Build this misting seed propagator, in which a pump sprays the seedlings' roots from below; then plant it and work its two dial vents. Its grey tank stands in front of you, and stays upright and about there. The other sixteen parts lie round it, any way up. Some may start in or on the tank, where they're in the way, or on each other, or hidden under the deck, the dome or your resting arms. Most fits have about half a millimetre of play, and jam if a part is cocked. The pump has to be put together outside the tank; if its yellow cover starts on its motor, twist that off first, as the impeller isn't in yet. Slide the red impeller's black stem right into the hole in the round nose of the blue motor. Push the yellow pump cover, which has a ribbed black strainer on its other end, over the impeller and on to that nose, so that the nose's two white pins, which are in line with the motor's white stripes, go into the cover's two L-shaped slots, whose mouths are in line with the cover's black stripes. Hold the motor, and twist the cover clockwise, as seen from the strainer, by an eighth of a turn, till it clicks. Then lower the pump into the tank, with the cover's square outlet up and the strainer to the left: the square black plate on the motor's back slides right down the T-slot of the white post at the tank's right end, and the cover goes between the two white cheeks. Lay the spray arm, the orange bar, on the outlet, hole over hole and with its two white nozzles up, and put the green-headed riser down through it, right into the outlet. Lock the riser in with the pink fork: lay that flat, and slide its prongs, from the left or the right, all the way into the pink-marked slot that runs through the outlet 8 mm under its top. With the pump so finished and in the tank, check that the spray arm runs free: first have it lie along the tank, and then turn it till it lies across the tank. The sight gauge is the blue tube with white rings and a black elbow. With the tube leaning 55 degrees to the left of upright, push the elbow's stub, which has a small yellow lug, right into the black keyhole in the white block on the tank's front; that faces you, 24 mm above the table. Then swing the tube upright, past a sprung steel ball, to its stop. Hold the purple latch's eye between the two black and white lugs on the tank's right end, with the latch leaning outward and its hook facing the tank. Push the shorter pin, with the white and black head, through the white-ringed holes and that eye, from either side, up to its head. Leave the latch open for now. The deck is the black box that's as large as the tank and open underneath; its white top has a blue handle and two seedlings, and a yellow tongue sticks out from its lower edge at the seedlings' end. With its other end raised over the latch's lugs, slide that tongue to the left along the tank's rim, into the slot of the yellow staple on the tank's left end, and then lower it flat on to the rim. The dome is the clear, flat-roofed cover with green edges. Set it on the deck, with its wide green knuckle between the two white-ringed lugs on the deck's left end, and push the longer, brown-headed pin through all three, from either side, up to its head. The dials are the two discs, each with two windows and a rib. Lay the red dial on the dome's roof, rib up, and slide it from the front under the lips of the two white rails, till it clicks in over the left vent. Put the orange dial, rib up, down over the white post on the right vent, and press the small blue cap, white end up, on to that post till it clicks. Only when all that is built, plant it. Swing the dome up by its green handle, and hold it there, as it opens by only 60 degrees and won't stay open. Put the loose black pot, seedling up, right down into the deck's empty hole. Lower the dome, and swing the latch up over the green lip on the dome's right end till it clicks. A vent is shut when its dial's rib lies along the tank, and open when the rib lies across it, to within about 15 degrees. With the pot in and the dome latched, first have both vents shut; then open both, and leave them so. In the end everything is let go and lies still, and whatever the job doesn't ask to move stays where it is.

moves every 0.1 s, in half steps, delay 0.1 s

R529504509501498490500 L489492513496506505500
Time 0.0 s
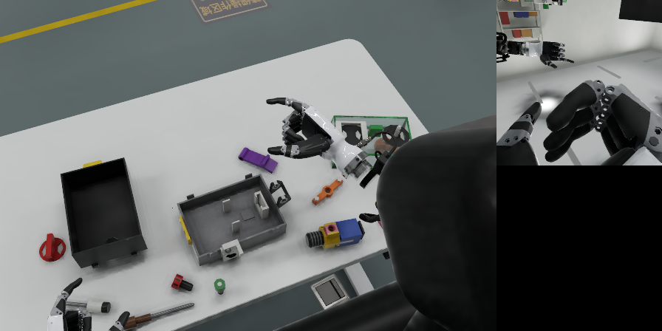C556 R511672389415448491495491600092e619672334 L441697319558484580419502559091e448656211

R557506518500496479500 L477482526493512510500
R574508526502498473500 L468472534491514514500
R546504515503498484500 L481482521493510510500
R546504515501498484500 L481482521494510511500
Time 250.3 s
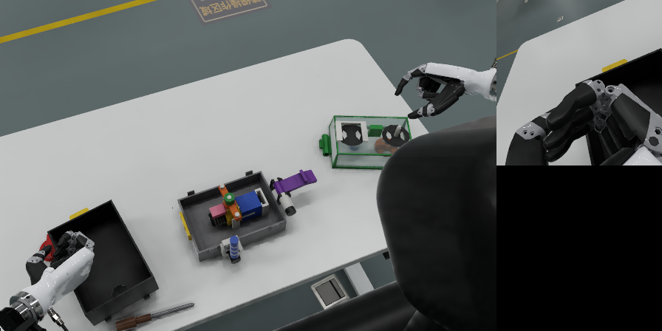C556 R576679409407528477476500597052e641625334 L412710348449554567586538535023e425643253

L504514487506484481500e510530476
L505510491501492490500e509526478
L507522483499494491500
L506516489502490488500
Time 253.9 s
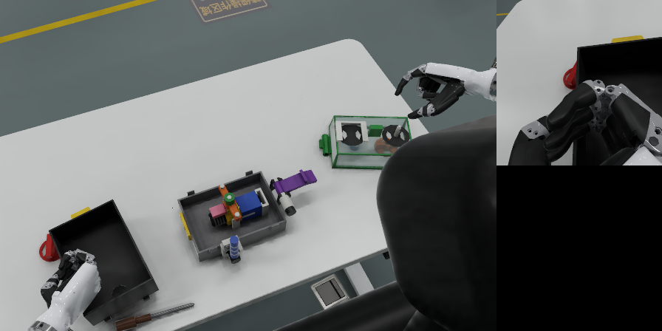C556 R576679409407528477476500597052e641625334 L414721342449560562583516553003e432657246

L501506496
L510496501489502496500
L518486508480502491500
L522480509482510503500
L516478509489514513500
L509478511491512514500
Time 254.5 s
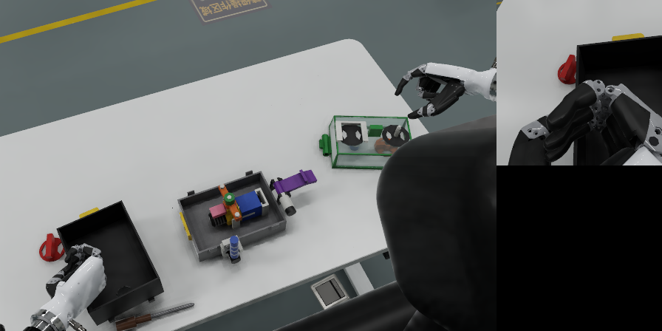C556 R576679409407528477476500597052e641625334 L418719343451567556585524546003e430654246

L509480511489512513500
L518476516494508513500
L525472519499504510500
L531472521494502517500
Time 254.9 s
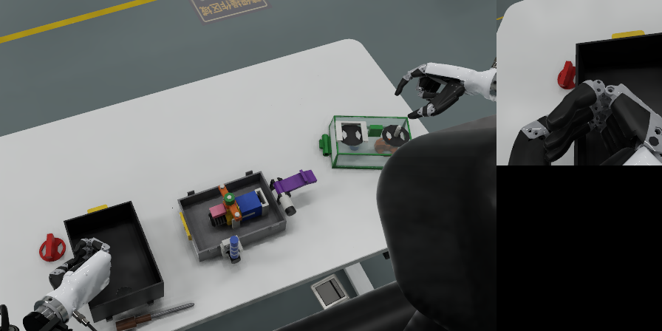C556 R576679409407528477476500597052e641625334 L421717345449566555585533540003e428651246

L528470524488500525500e499498502
L532466525484502529500e501504509
L536470524484502529500
L535476522489502522500
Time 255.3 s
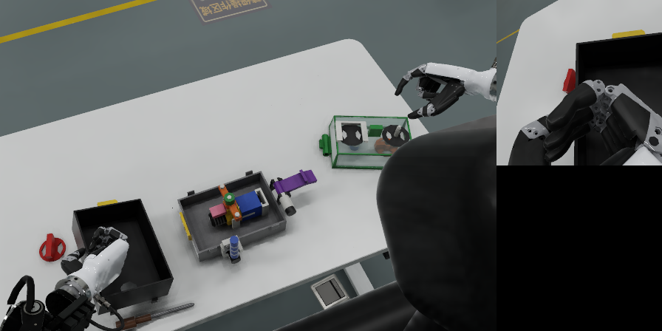C556 R576679409407528477476500597052e641625334 L426712349435560547576555535004e428650247

L526482517496502513500
L518486514498502508500e508518509
L513486513498502508500e508520507
L516490509498502506500
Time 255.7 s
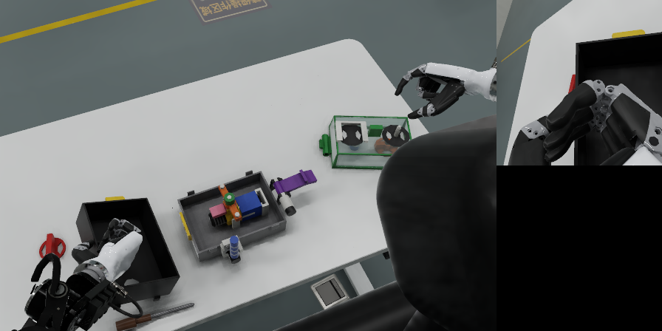C556 R576679409407528477476500597052e641625334 L429710351430556545571563531004e429652250

L514490509498500506500
L513486513498500506500
L509488511
L505490510
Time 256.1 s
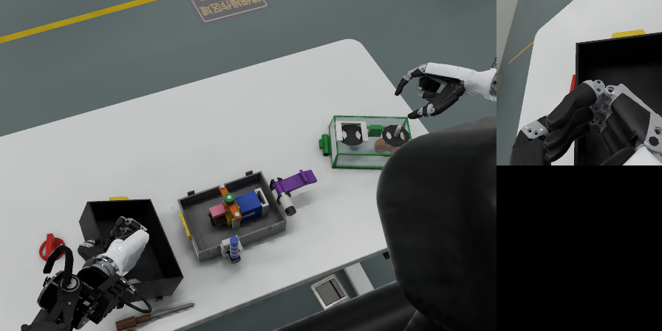C556 R576679409407528477476500597052e641625334 L431709351428555543568567529004e429653252

L502492507
L502492507
L500492506
L500492506
L501494504
L501496503
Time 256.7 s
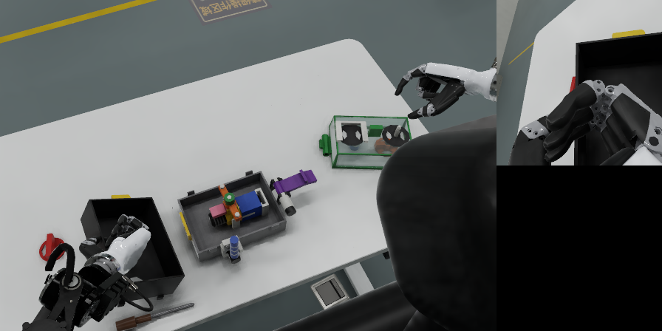C556 R576679409407528477476500597052e641625334 L432709352428554543568567529004e429653252

L499496502
hold
hold
hold
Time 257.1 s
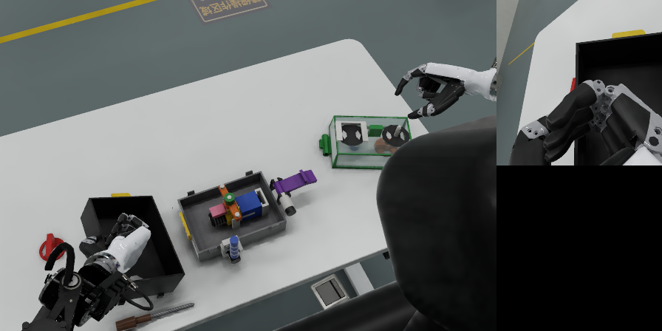C556 R576679409407528477476500597052e641625334 L432708352428554544569566530004e429652253

hold
L504494501498510512500
L510488501495520522500
L512482502494524525500
L509478505496524526500
L509480505496524526500
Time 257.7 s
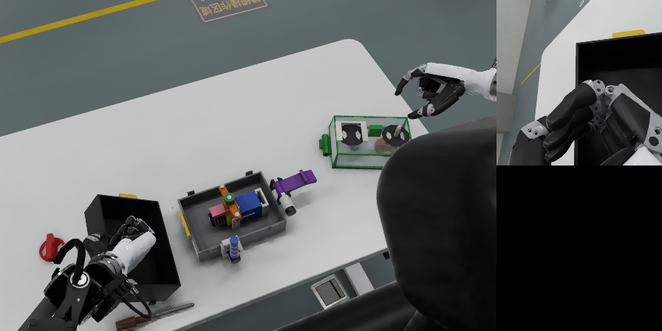C556 R576679409407528477476500597052e641625334 L434706353428544553560578517004e428650254

L509482505495524528500e489468513
L509484505497524528500e489466515
L503476509501522530500
L506482506499522529500
